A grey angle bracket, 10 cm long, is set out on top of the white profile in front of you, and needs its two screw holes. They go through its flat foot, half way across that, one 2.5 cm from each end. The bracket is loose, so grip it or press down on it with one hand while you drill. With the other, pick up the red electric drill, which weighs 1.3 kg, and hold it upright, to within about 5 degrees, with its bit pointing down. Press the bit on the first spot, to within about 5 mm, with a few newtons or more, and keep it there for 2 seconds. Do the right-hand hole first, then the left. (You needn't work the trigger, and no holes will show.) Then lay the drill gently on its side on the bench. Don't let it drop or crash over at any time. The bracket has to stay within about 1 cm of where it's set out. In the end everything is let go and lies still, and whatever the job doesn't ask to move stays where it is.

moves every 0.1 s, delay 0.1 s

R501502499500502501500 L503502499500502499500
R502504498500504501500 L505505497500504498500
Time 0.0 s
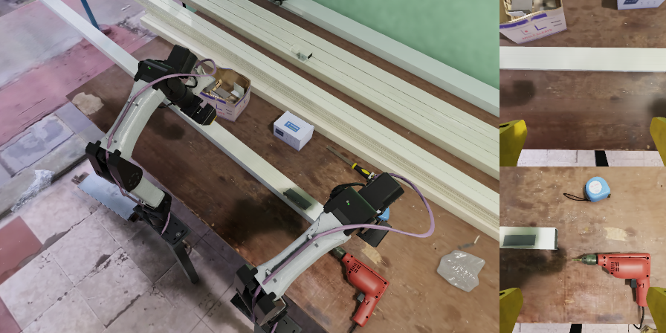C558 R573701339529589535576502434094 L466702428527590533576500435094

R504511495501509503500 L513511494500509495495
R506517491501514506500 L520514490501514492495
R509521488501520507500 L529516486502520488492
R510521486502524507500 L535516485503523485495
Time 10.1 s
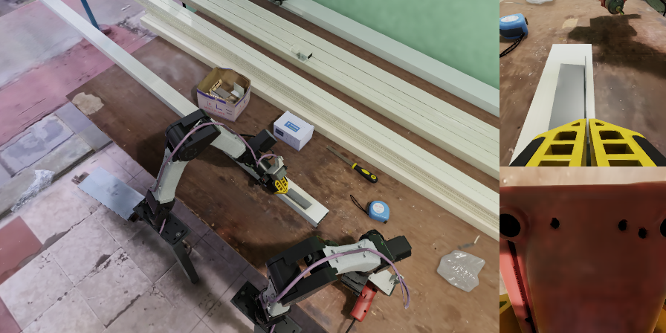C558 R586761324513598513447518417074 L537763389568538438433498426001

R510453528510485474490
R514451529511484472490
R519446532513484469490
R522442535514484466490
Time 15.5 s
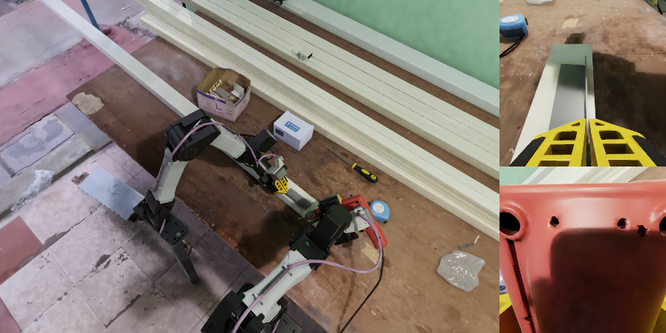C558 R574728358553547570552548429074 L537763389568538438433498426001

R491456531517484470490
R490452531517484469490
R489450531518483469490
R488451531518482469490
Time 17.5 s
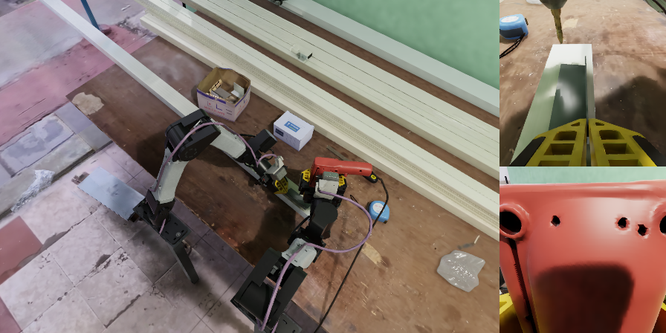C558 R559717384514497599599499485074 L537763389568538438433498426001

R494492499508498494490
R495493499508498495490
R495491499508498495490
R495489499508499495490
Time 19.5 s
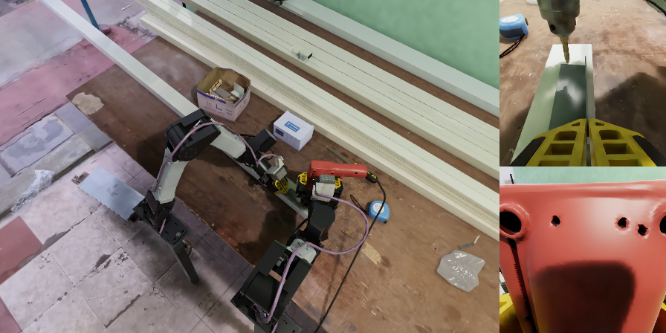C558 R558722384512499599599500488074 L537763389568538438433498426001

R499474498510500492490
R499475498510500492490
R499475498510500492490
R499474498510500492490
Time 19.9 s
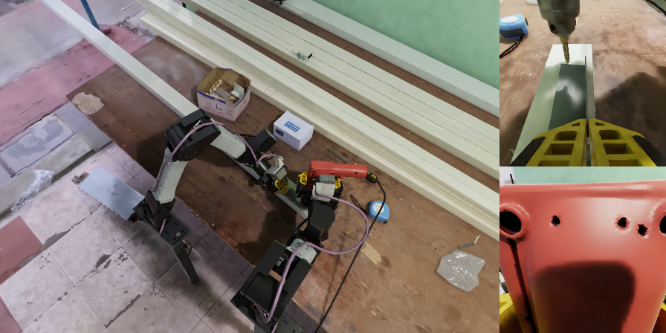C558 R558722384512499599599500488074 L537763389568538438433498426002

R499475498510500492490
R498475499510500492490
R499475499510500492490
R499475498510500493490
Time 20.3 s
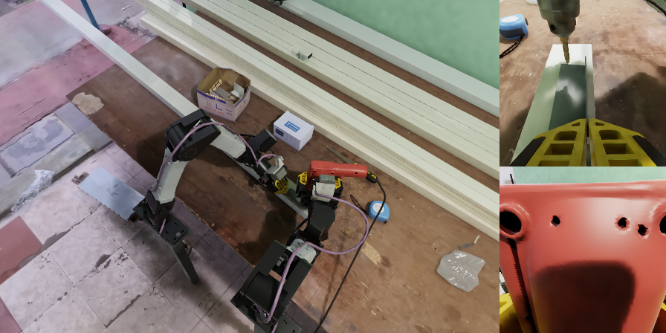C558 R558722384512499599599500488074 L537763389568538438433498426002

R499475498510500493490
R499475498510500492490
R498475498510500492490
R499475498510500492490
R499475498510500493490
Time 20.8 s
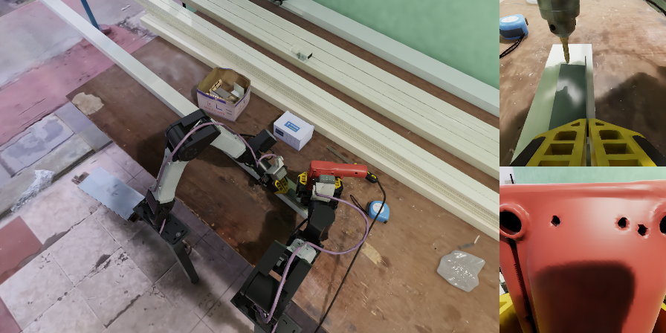C558 R558722384512499599599500488074 L537763389568538438433498426002

R499475498510500493490
R498475498510500492490
R498475498510500492490
R499475498510500492490
R499475498510500493490
R498475498510500493490
R498475499510500492490
R498477498510500492490
R497479497510500492490
R496481497511500492490
R495483497511499492490
R495486496510500492490
R494488494510500492490
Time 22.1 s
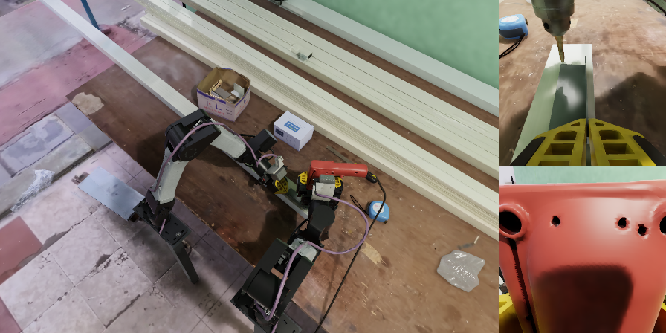C558 R558722385512497599599498488074 L537763389568538438433498426002

R493490493509499493490
R493493493509499493490
R493498494506499495490
R494502495503499497490
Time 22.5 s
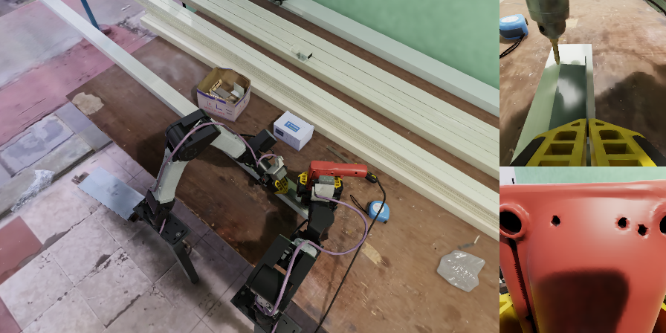C558 R558723385512495599599497488074 L537763389568538438433498426002

R494507495501500499490
R495510495499500501490
R495511495
R494514495497499502490
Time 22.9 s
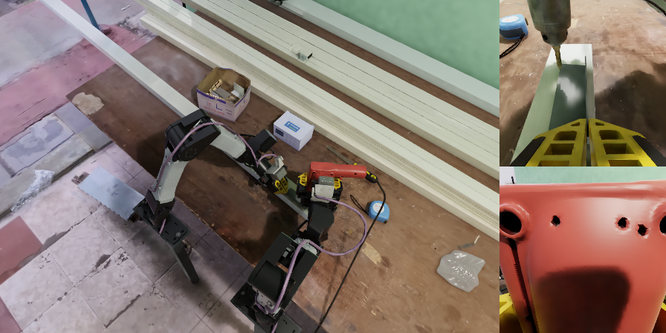C558 R558725385512496599599497488074 L537763389568538438433498426002

R494516495496499503490
R495517495496499503490
R495516495496500503490
R494513495497499502490
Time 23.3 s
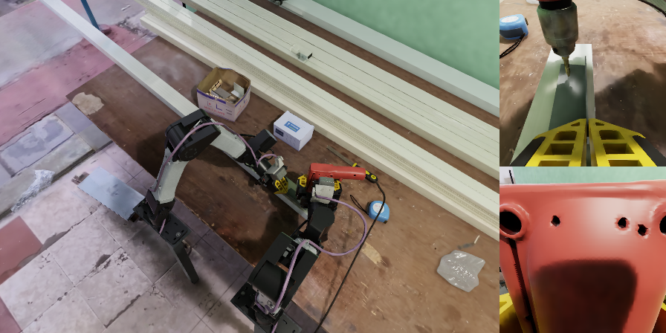C558 R558728385512501599599500488074 L537763389568538438433498426002

R494511495
R494511495
R494511495
R494511495
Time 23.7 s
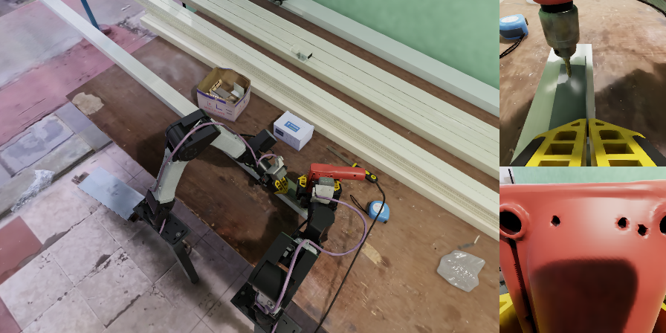C558 R558728385512501599599500488074 L537763389568538438433498426002

R494506495500499500490
R495502495501499499490
R495502496
R495502496
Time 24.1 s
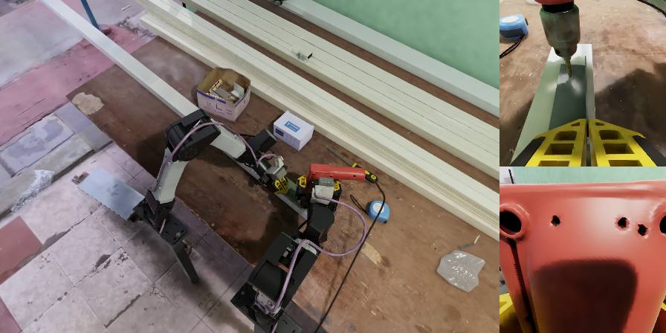C558 R558728385512501599599500488074 L537763389568538438433498426002

R495502496
R495502496
R495502496
R495502496
R496502497
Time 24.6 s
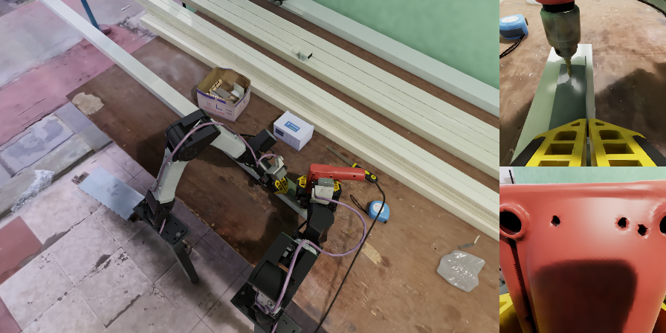C558 R558728385512500599599499488074 L537763389568538438433498426002

R497502498
R497502499
R498502499
R498502499
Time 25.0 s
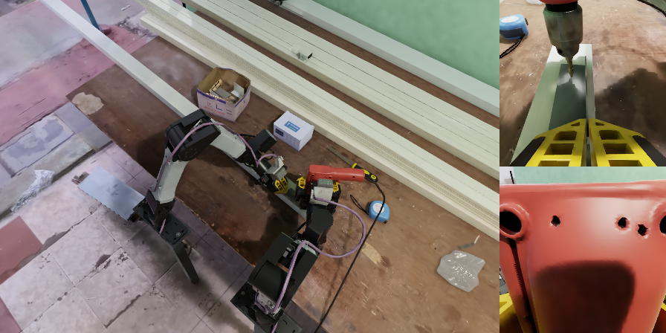C558 R557728384512499599599499488074 L537763389568538438433498426002

R498502500
R499502500
R499502500
hold
hold
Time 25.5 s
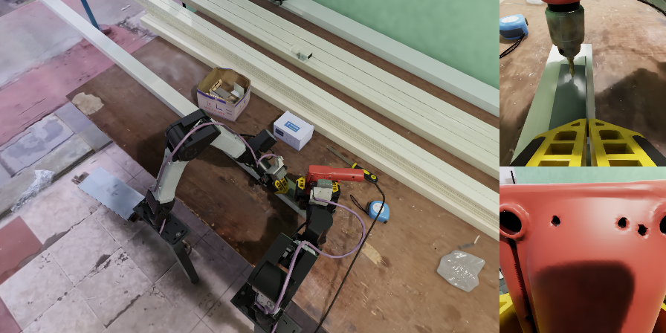C558 R557728384512499599599498488074 L537763389568538438433498426002

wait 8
R500489500504500498490
R500476500508500495490
R500467500511501493490
R500458499514501491490
R501458499514501491490
R502458499514501491490
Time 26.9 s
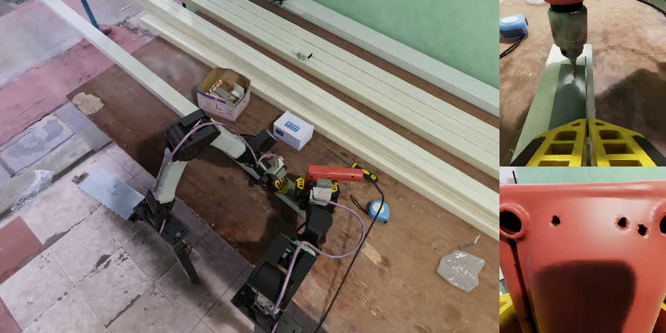C558 R556728384510500599599499490074 L537763389568538438433498426002

R502458499515502491490
R503458499515503490490
R504458499515503490490
R504458499515503490490
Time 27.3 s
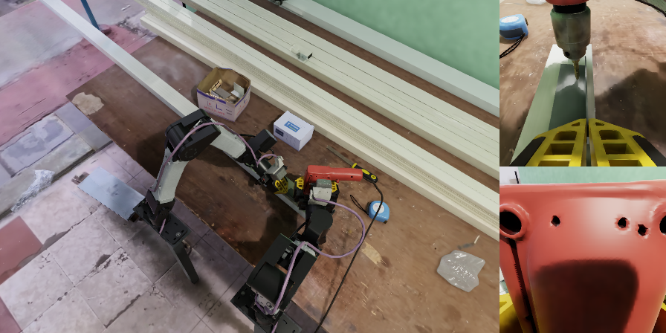C558 R556728384509500600600500491074 L537763389568538438433498426002

R502457501514502490490
R499456503513501490490
R493455509512498491490
R488457514510496492490
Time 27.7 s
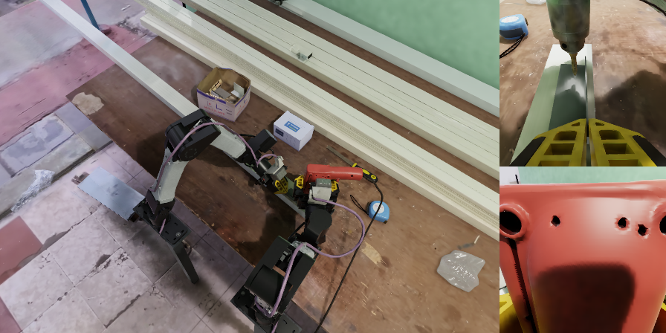C558 R555725384509497600600499491074 L537763389568538438433498426001

R492464514508496493490
R493470514507496494490
R495475513507497495490
R495476514507497495490
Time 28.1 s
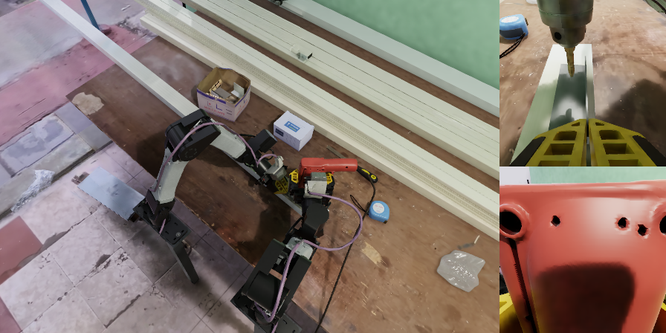C558 R551721387504495600600498496074 L537763389568538438433498426001

R494475515508497495490
R499475512508499494490
R501478512508499495490
R502482511507500495490
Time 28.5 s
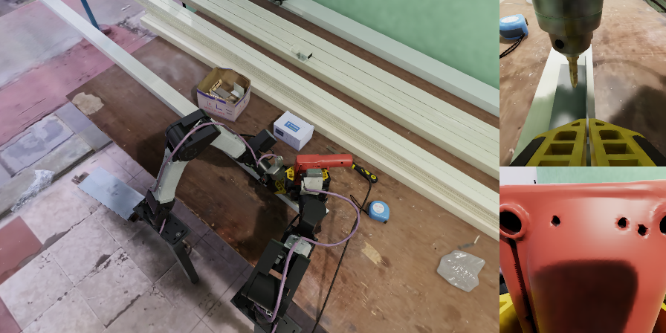C558 R547720389500495600600498500074 L537763389568538438433498426001

R501485512507499495490
R501484512507499495490
R503483510508500495490
R505481509509501494490
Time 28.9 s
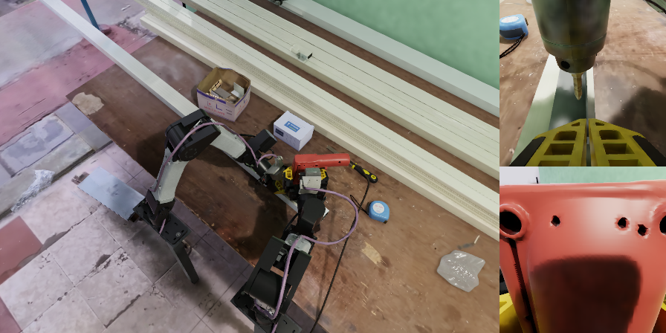C558 R546722390498498600600499502074 L537763389568538438433498426001

R505478508510501493490
R505476507510501493490
R504474507511501493490
R504473507511501493490
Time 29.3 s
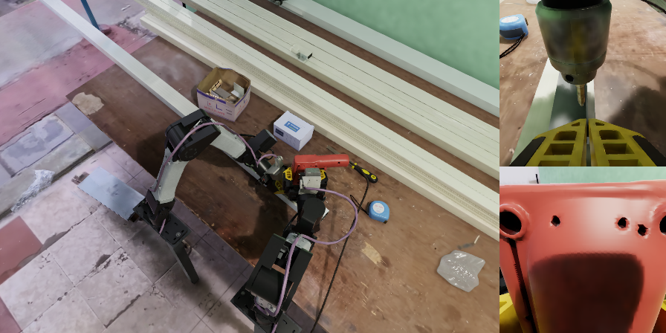C558 R546724391498499600600500502074 L537763389568538438433498426001

R505472506511501493490
R505472506511501493490
R505473505511501493490
R503475503511501493490
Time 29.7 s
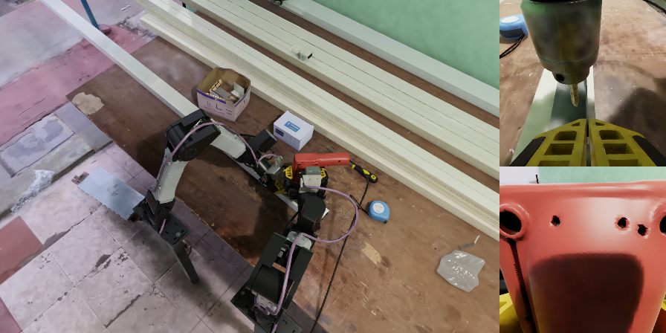C558 R547723392498498600600499502074 L537763389568538438433498426001

R501478500510501493490
R500478498510500494490
R499477497510500494490
R499477497510500494490
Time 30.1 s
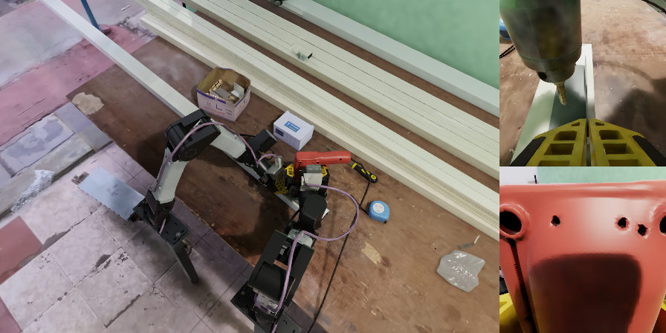C558 R548723393499498600600499501074 L537763389568538438433498426001

R499477497510500494490
R499477497510500494490
R499477497510500495490
R499477497510500495490
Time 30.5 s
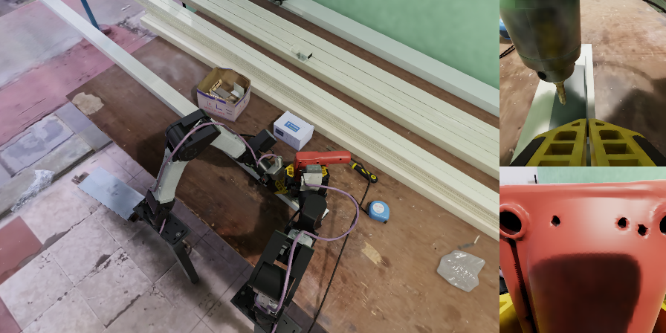C558 R548723393499498600600498501074 L537763389568538438433498426001

R499477497510500495490
R499477497510500495490
R499477497510500495490
R499477498510500495490
